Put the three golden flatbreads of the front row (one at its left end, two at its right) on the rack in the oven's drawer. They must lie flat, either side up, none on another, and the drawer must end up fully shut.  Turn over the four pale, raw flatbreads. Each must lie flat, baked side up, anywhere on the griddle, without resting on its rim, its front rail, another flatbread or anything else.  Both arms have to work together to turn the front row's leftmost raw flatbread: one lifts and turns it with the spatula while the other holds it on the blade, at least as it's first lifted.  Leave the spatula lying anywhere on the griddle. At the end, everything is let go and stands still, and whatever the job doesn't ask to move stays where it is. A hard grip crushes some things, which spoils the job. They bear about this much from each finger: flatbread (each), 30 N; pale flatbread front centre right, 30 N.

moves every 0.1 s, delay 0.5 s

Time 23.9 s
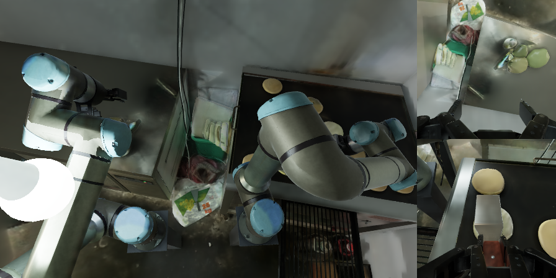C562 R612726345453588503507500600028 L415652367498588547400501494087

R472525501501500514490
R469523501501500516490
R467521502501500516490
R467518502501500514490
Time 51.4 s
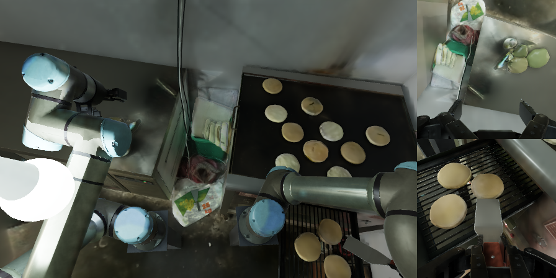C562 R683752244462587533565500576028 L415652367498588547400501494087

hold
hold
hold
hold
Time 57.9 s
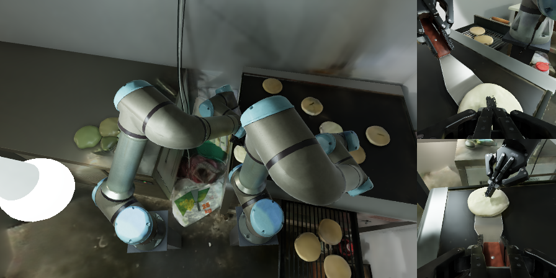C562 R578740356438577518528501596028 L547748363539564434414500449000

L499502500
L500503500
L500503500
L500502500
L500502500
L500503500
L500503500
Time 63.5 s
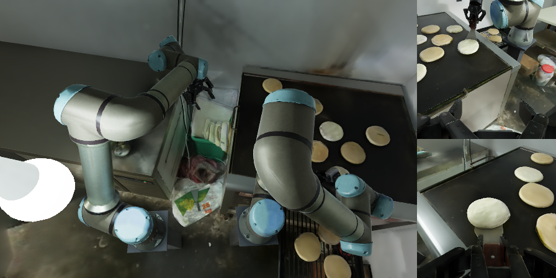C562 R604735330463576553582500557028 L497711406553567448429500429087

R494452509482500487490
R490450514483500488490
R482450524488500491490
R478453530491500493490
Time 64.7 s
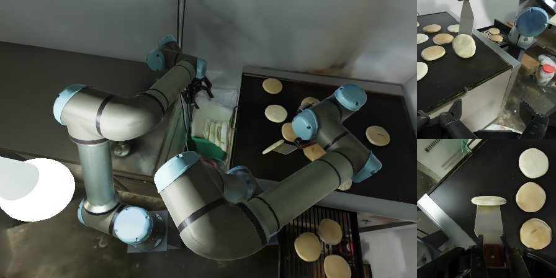C562 R587695353495600507582500557028 L497711406553567448430500429087

hold
hold
hold
hold
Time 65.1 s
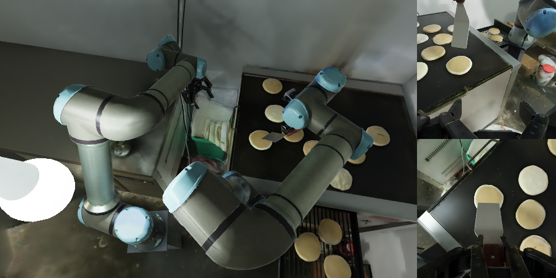C562 R579696364495600507582500557028 L497711406553567448430500429087

R500509501498500498490
R499517503496500497490
R496528505494500496490
R496531506493500496490
R492532511500500500490
R488529516506500504490
R485528520511500508490
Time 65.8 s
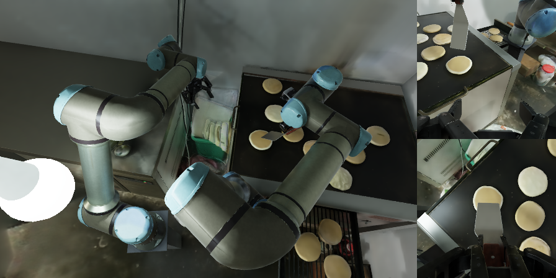C562 R579699365497600505582500557028 L497711406553567448430500429087

R486528520511500508490
R483529519511502507490
R479528518511503506490
R466526516509509502490
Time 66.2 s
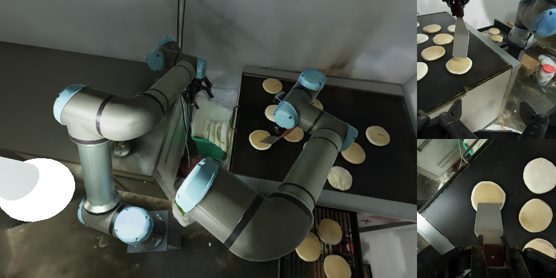C562 R577710369498600504582499557028 L497711406553567448430500429087

R457524514508514498490
R448523515507520495490
R447523517507521494490
R447524522507523493490
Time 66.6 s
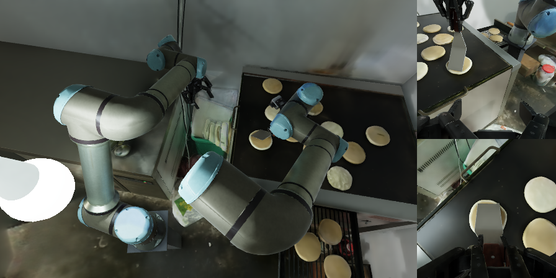C562 R571720376490598519583498555028 L497711406553567448430500429087

R447525525507523493490
R450526530507523493490
R453526533507522493476
R461525538507521493485
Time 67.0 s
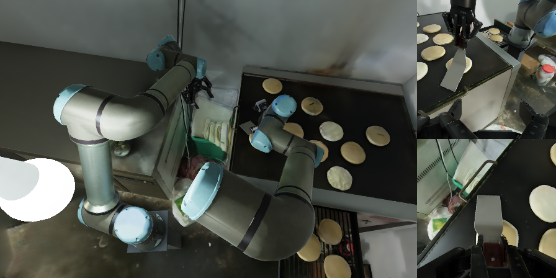C562 R554728383500595530593489535028 L497711406553567448430500429087

R466525540506519493494
R500500500500500500500
R500500500500500500500
R504496496
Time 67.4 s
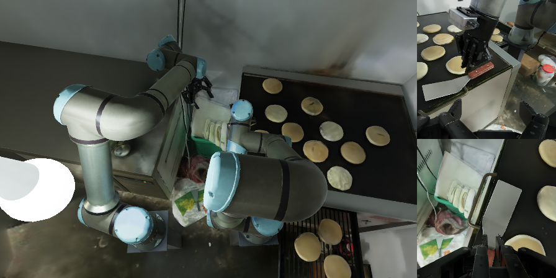C562 R536737394519591536597478505006 L497711406553567448430500429087

R491508512501505498500
hold
hold
hold
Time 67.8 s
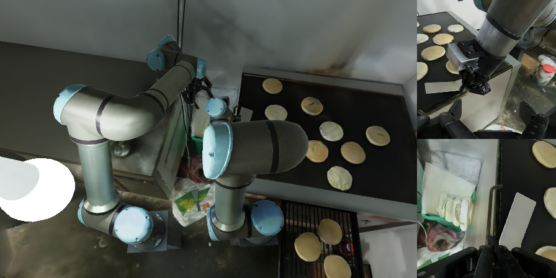C562 R532739398525590537597475496000 L497711406553567448430500429087

hold
R502493495500500500514
R504485490500500500509
R508487477498503505513
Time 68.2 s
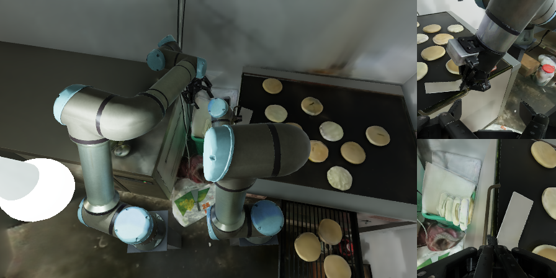C562 R530741401528589537596474491000 L497711406553567448430500429087

R511495466495505509500
R514505458492508513517
R514508456491508513512
R513511457491509514522
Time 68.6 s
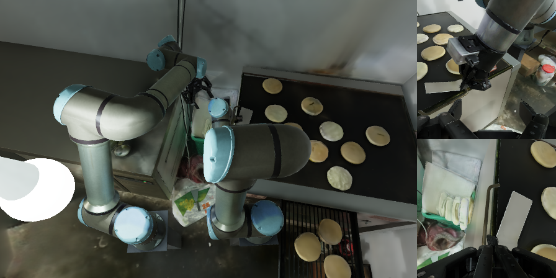C562 R530739400528589537596474491013 L497711406553567448430500429087

R512510459492508513511
R510509468494507511515
R508506475495505508505
R504503487497503504505
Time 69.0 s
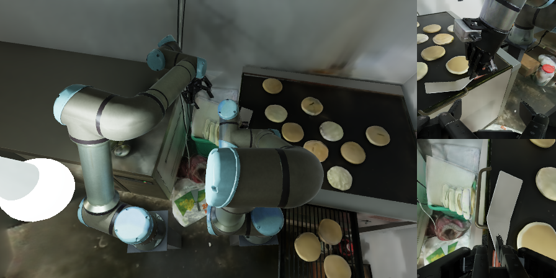C562 R535739386518595527598486485026 L497711406553567448430500429087

R501501495
hold
hold
hold
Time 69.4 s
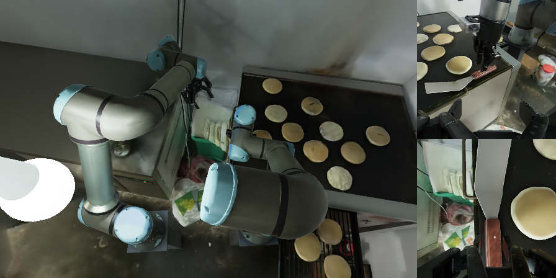C562 R538743373505598518597499477042 L497711406553567448430500429087

hold
R502501504499498504500
R504503508499497507500
R507506514497496513500
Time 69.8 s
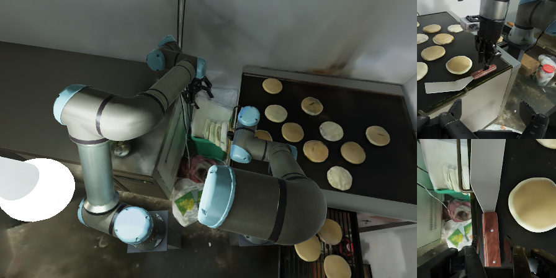C562 R539743372504599516597500476042 L497711406553567448430500429087

R508507517496496516500
R508508517496495517500
R507508515496496515500
R502513510498497509500
R499516507498499505500
R496519502
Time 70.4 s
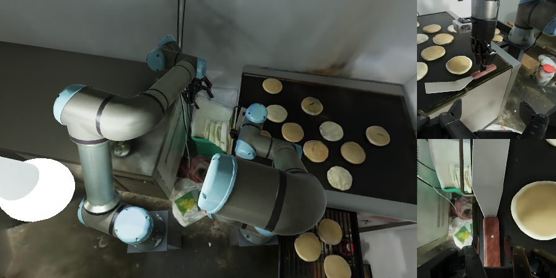C562 R540744376490599513597513480042 L497711406553567448430500429087

R495518501
R496512501
R498506500
hold
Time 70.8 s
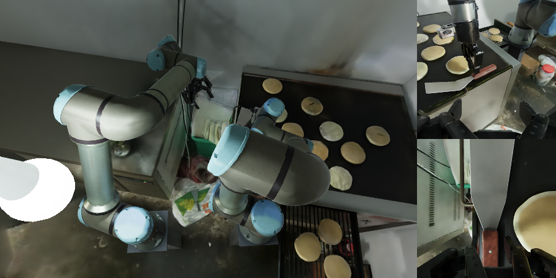C562 R542749381476597510595525483042 L497711406553567448430500429087

hold
hold
R499501499
R499502499
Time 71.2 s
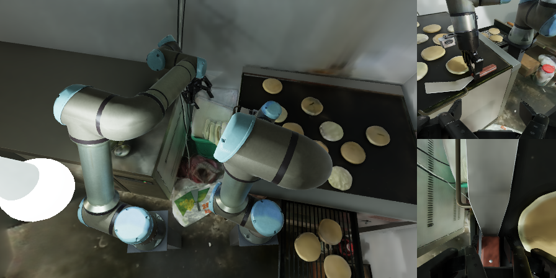C562 R541753381475596509595526483042 L497711406553567448430500429087

R499503500
R499503500
R499503500
R499502500
R499503500
R500500500
hold
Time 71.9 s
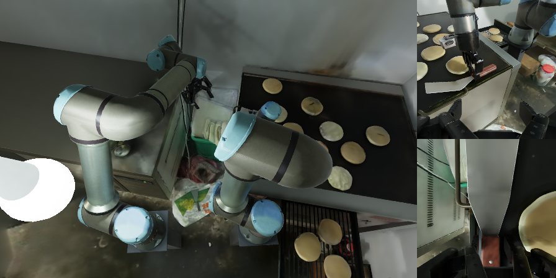C562 R541754381475596509595526483042 L497711406553567448430500429087

R500500499
hold
hold
hold
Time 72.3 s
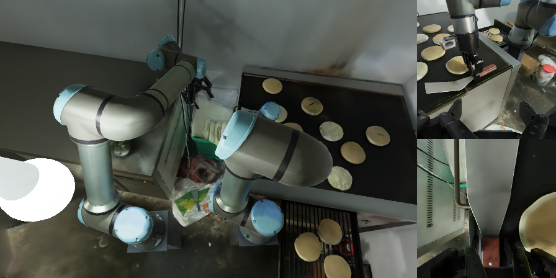C562 R541754381475596510595526483042 L497711406553567448430500429087

hold
R501499500500500500492
R501498500500500500492
R500498500500500500460
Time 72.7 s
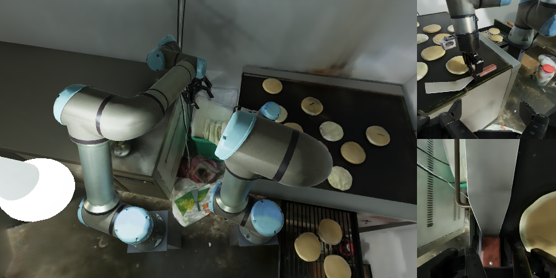C562 R541754381475596509595526483042 L497711406553567448430500429087

R500499501500500500466
R500500500500500500468
R500500500500500500473
R499500500500500500473
R499500500500500500473
hold
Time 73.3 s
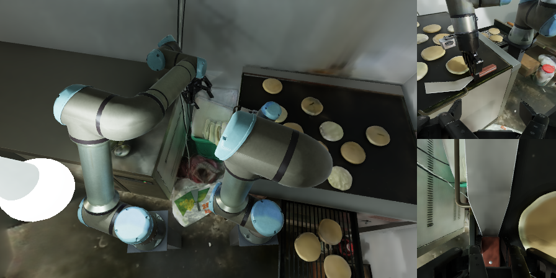C562 R541754381475596509595526483028 L497711406553567448430500429087

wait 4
R500500500
hold
R500499500
R501492500
R502484499500500499490
R505480499500501494490
R506482498499502489490
R506484497497503485490
R507484497497503484490
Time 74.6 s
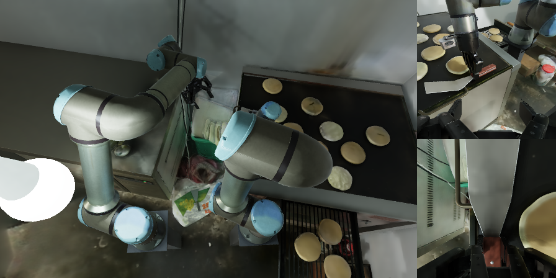C562 R541753381475596509595526483028 L497711406553567448430500429087

R506487497497503486490
R505490498498502489490
R502495499499501495490
R501497500
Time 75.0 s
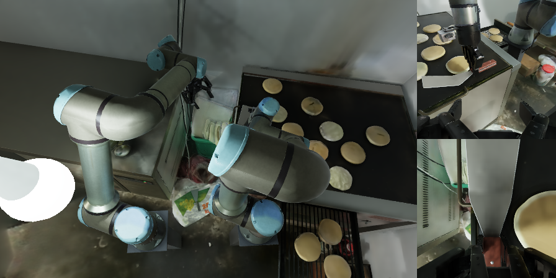C562 R542747380486599507597515481028 L497711406553567448430500429087

hold
hold
hold
hold
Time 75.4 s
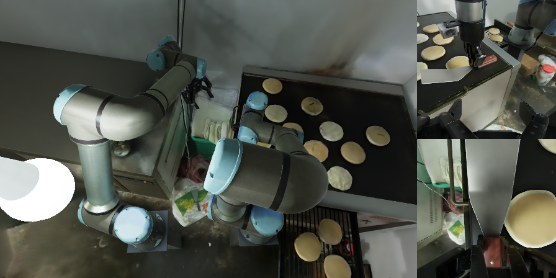C562 R544743379501600504597500478028 L497711406553567448430500429087

R503500497500504500490
R505500494500507500490
R510500489499514501490
R513499487499517501490
R517499481499524501490
R519499478499528501490
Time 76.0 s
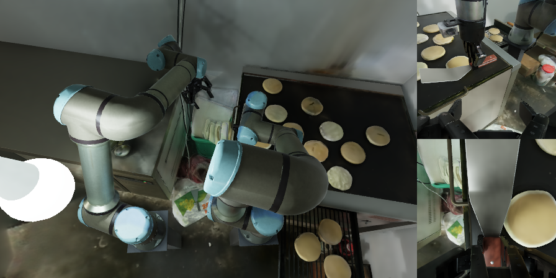C562 R544743379501600505597500477028 L497711406553567448430500429087

R523500475498532502490
R524500474498533502490
R524501473498533502490
R523502473498534502490
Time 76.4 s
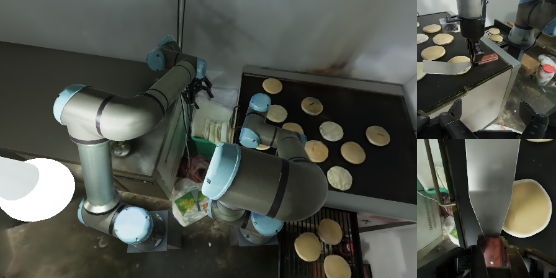C562 R548743374501600504590501457028 L497711406553567448430500429087

R523504474498533502490
R523504475499533502490
R520504478499528501490
R517503481499524501490
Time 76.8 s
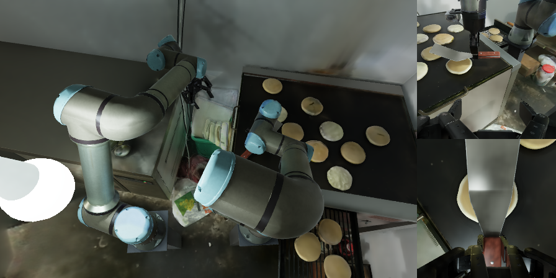C562 R557743364500600501565501424028 L497711406553567448430500429087

R512506486499518501490
R511508488499515501490
R506514494499508501490
R503519497499504500490
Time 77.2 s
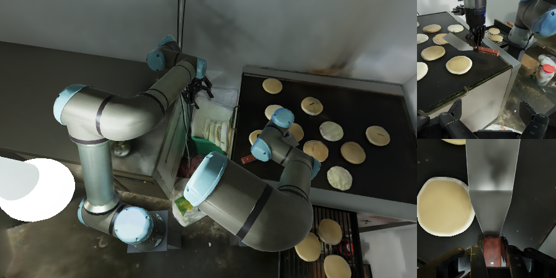C562 R565744355497600500529501404028 L497711406553567448430500429087

R500522499
R500520499
R500512499
R500506500
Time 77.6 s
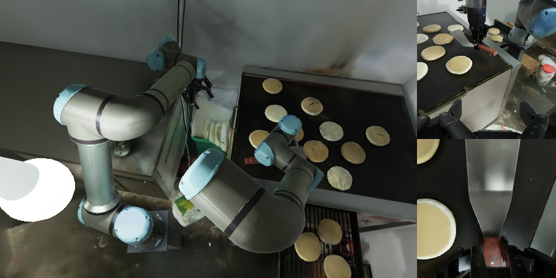C562 R569747351496600499510500400028 L497711406553567448430500429087

R500501500500500500521
R500500500500500500521
R500499500500500500521
R500499500500500500513
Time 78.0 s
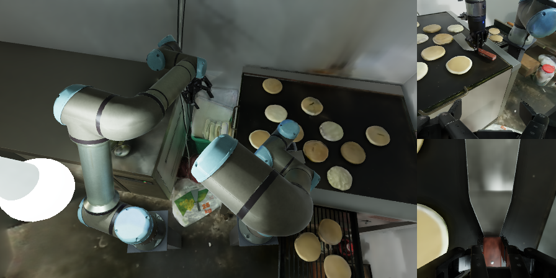C562 R569754350496600499509499400028 L497711406553567448430500429087

hold
hold
hold
hold
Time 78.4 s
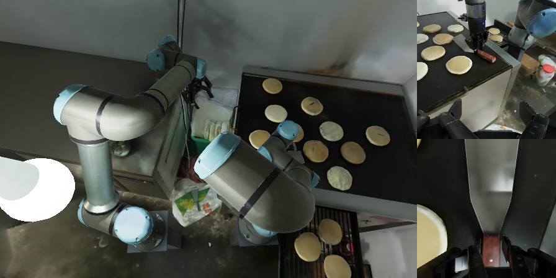C562 R569754350496600499509499400048 L497711406553567448430500429087

R500500500501500496500
R500500500501500492500
R500500499502500485500
R501499499502499481500
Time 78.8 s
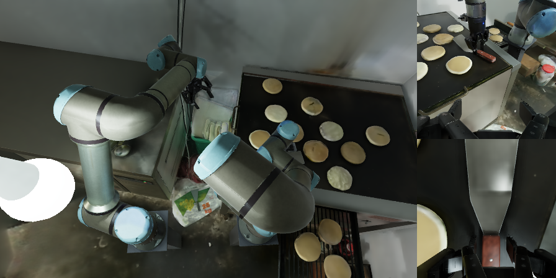C562 R569754350496600499509499400049 L497711406553567448430500429087

R500499498503499475500
R500499499503499471500
R500498498503499468500
R501498499503499468500
R501498498503499469500
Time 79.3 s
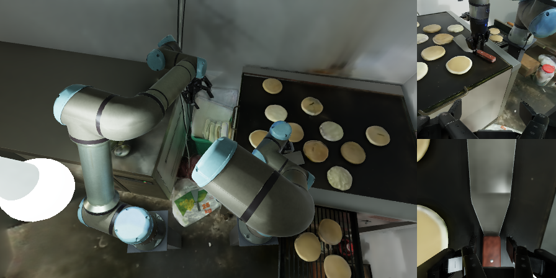C562 R570753350513599501509500400049 L497711406553567448430500429087

R500499499504500471500
R500500498503500473500
R501501500503500475500
R501502500502499477500
